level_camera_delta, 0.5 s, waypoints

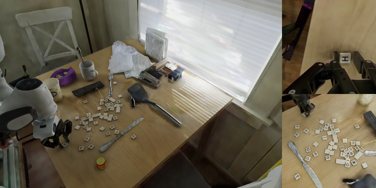R -349 717 428, 0 100 0, 56 0 83, 32. Camera 732, -1 70 71, 100 1 0

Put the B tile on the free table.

R523477497500499500500
